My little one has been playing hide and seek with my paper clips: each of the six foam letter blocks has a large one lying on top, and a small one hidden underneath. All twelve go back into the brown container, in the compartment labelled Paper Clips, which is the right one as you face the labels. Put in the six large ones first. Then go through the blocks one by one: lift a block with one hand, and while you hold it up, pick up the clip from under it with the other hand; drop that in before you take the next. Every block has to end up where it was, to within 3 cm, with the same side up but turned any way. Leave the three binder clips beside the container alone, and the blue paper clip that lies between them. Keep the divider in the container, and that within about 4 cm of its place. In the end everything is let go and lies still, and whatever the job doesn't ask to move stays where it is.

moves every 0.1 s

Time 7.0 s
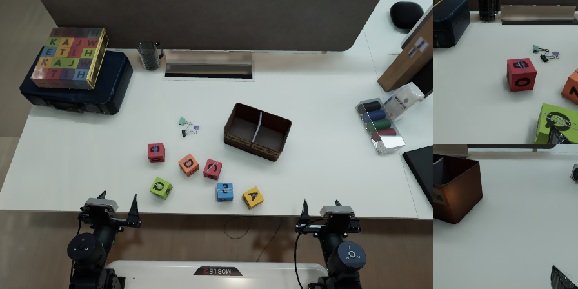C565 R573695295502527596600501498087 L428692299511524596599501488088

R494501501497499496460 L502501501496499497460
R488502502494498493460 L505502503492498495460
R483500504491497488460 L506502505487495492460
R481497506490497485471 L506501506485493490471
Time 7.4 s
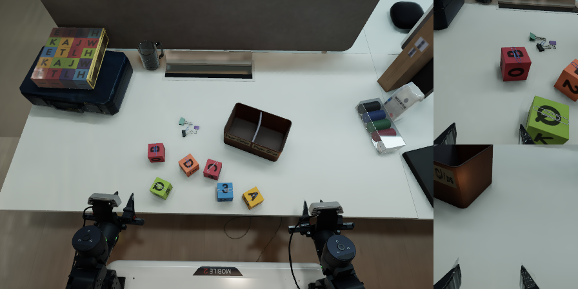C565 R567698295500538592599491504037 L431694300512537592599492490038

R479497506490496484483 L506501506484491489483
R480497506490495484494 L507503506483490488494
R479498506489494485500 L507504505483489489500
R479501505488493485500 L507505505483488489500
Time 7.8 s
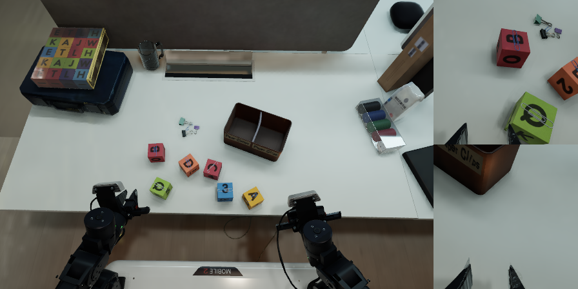C565 R558698297500552586595473516026 L435695302510555583598478503027

R478502505487492485500 L507505505483488490500
R478502504487492485500 L507505505483487491500
R478502504487491486500 L507504504483487492500
R478503504487490486500 L506504504482486492500
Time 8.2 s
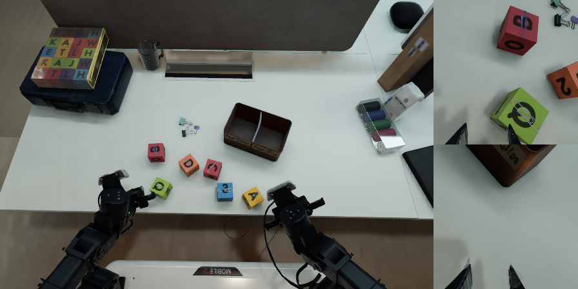C565 R549699299501566575586461533026 L439697304506572569593471522027

R478504503487489486500 L506505504482485493500
R476504502487488487500 L507506503482485494500
R476504502486487488500 L507506502483485495500
R476504502486487488500 L506505502483484495500
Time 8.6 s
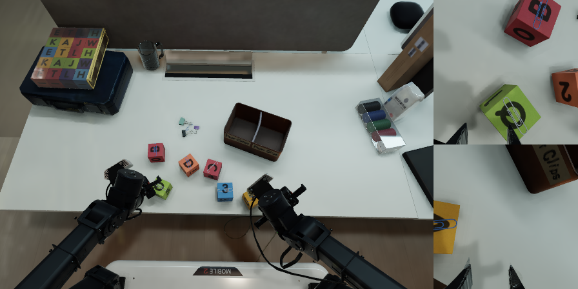C565 R541700301502576565574456550026 L442699306502584554586471541027

R476504502486486489500 L507505502483484496500
R476504501485485489500 L508506501483484496500
R477504501485485490500 L508506500483484497500
R477504500485484491500 L507505500482484498500
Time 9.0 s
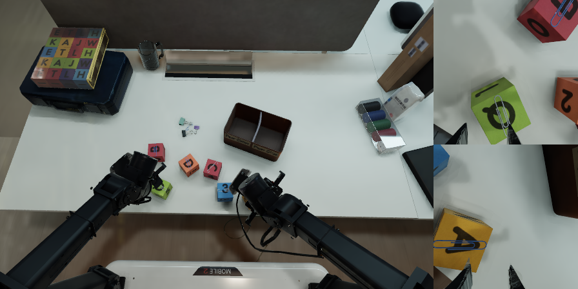C565 R531701303501588548557459572026 L447701308498594533573479565027

R477504500485484491500 L506504500484485499500
R476504500485483492500 L505504498485486500500
R476504499485483493500 L504504497488488501500
R477504499485482493500 L503503497489490502500
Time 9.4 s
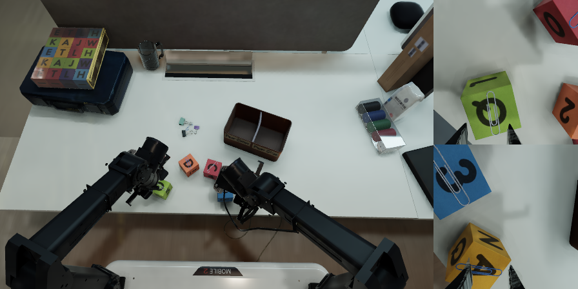C565 R521702305501595532538470587026 L450702310494598517562490578027

R477503498485482494500 L501501497491492502500
R478503498485482494500 L500501497493493502500
R480503497486483495500 L500501496494495501500
R483503497487485496500 L500501497495496501500
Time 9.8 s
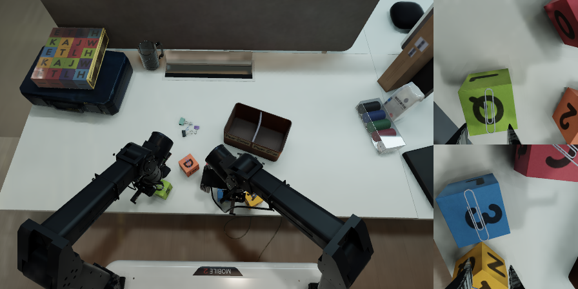C565 R512703307501599517518483597026 L451703310493599510556496583027

R487502496489488497500 L499500497496497501500
R493501495492492498500 L498499496497498502500
R495500495494493499500 L497499496497499502500
R494500496494494499500 L498499497497499501500
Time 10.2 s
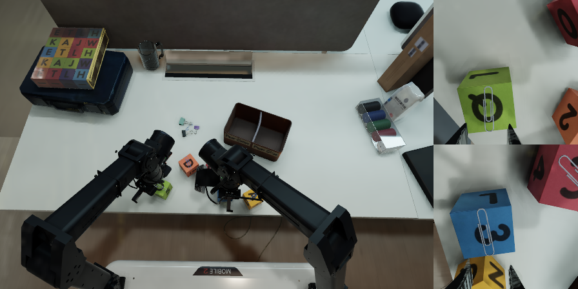C565 R509703307501600509509490599026 L451703310492599508554498584027

R493500497494494499500 L497500497498498501500
R494501496494494499500 L498500498
R495500496494494499500 L499500499498499501500
R494500496494494499500
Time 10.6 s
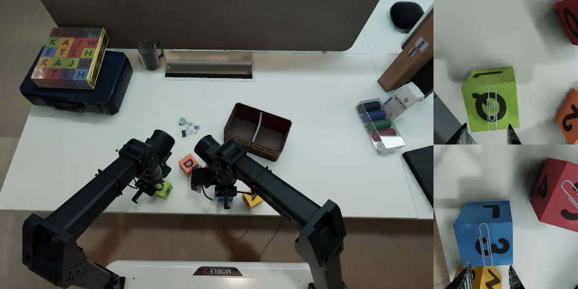C565 R506704308501600504502496600026 L451703310492599505553500585027

R496500496495495499500
R499500495496497499500
R501499495497499499500
R501499495
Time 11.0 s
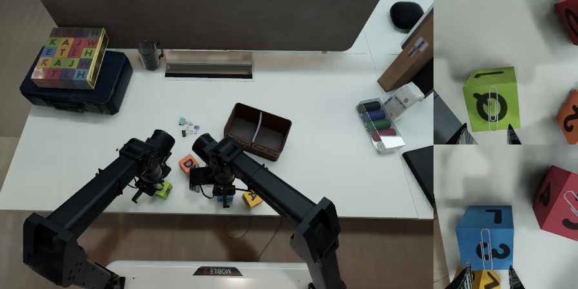C565 R505704308501600501499499600026 L451703310491599505553501585027

R501499496
R501499496
R501500497
R501500498
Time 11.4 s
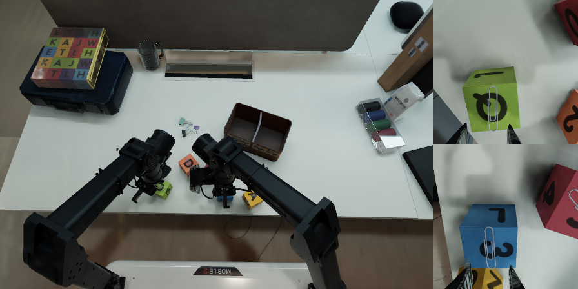C565 R505704307501600500499500600026 L451703310491599504553501585027

hold
hold
R501503499
R502506499
R502506500
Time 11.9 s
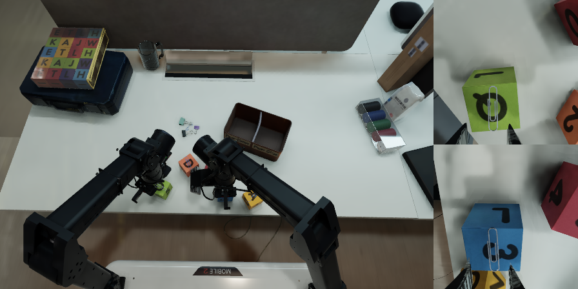C565 R505705306502600499498502600026 L451703310491599504553501585027

R501505502
R502504503
R502503502
R502503502
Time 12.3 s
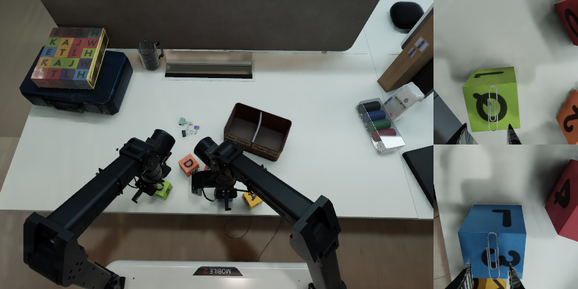C565 R506708306503600498498502600026 L451703310491599504553501585027

R502504503
R502503503
R502504503
R501504502
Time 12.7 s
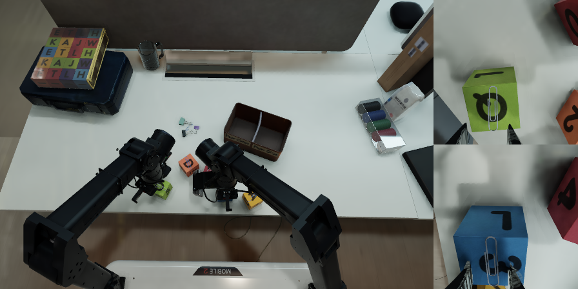C565 R507710306502600498498502600026 L451703310491599504553501585027

R501503502
R501504503
R501505502
R500505502
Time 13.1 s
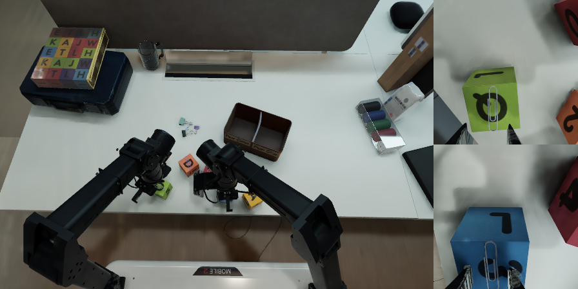C565 R507712306502600499498501600026 L451703310491599504553501585027

R500500500500500500500
hold
hold
hold
R500501500500500500473
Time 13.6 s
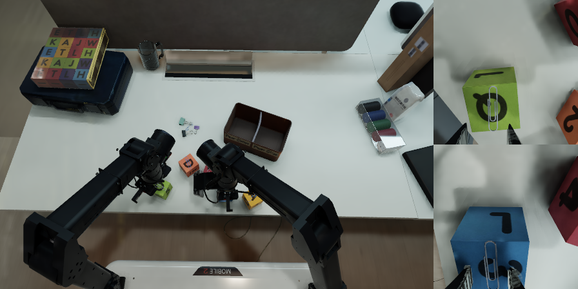C565 R507711306502600499498501600019 L451703310491599504553501585027

R500501500500500500473
R500501500500500500487
R500501500500500500493
R500501500500500500493
R500501500500500500493
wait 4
R502493502
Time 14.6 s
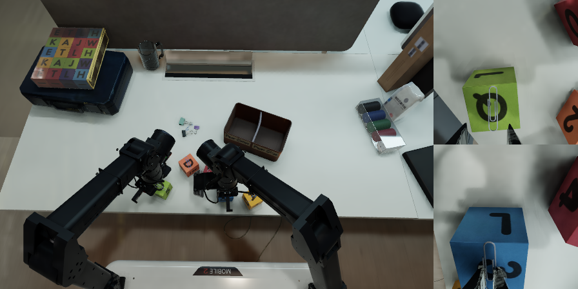C565 R507712306502600499498501600007 L451703310491599504553501585027

R504485504501501501493
R511479513505503504493
R516476522508505506493
R519476528510506507493
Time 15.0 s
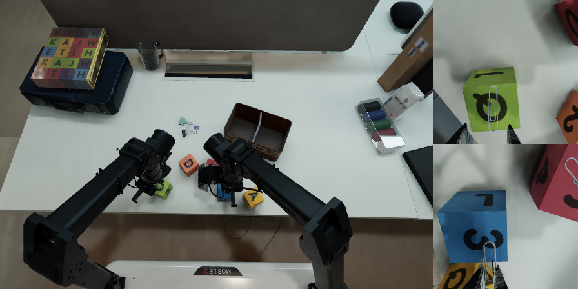C565 R511706311497600504502496600007 L451703310491599504553501585027

R520480530511506507493
R521482529511506506493
R520481530511506506493
R521481531510506505493
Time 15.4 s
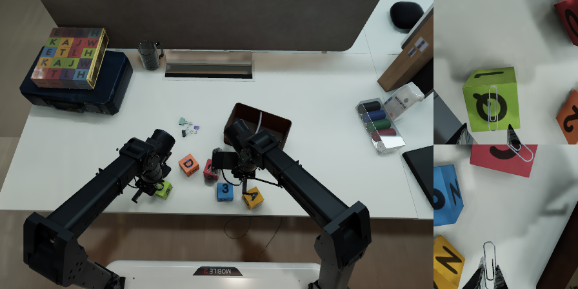C565 R519701321491598515511486598007 L451703310491599504553501585027

R522481530510506504493
R522481530509506503493
R521479531508506503493
R521479531507506502493
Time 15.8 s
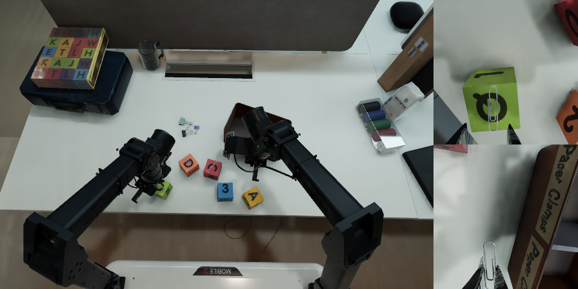C565 R526696330489597524518479596007 L451703310491599504553501585027

R521481530506506501493
R522485527503506500493
R523485527501506500493
R524485527500506499493
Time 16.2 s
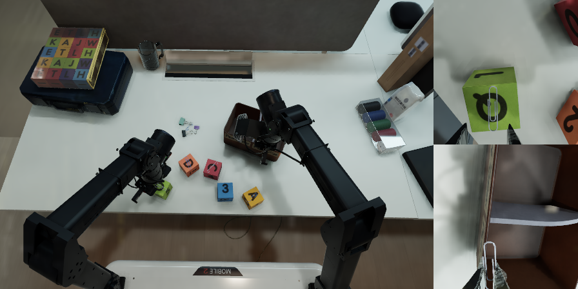C565 R534691341490595529526474593007 L451703310491599504553501585027

R523486526499506499493
R523493525497506499493
R523500524496506499493
R519515517494506499493
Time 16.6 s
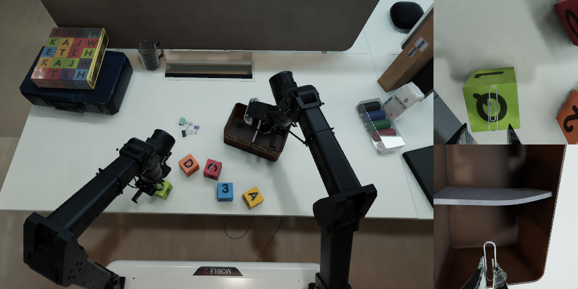C565 R542688352493596527533476591007 L451703310491599504553501585027

R514525512494506499493
R507531505493506500493
R503531503493506500493
R501528502494506500493
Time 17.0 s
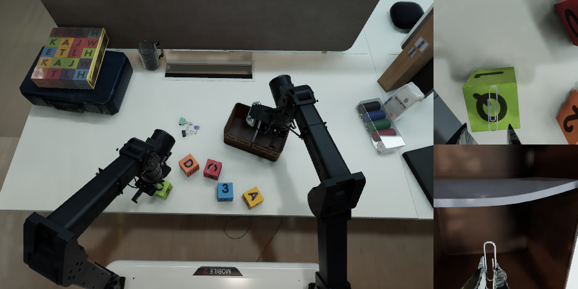C565 R546702354497599516539486591007 L451703310491599504553501585027

R501525502495506500493
R501518502496505500493
R501509502498504500493
R501507502
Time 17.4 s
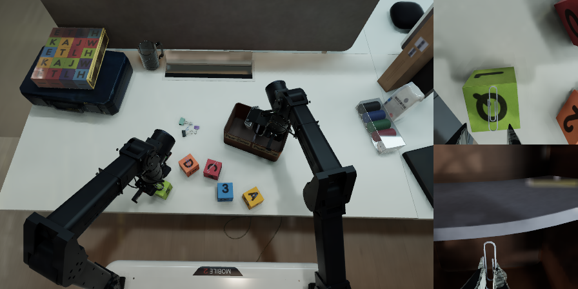C565 R546710354498599510543491590007 L451703310491599504553501585027

R501506501500502500493
R501507502
R501506502500502500493
R501506502
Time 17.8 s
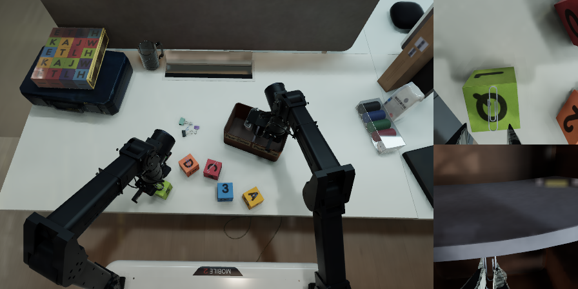C565 R546713354498600510543492590007 L451703310491599504553501585027

R501506502
R501506502500502500493
R501505502
R501502502
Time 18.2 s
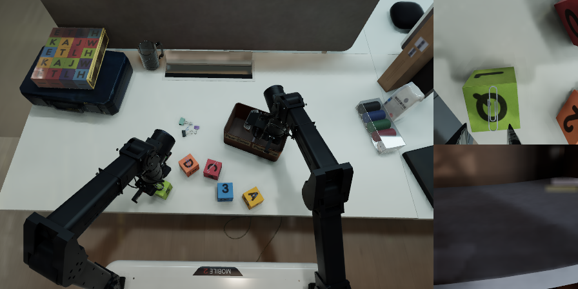C565 R546716353499600508544493589007 L451703310491599504553501585027

R501499502
R501497502
R501497502
R501497502
R501497502
R501497502
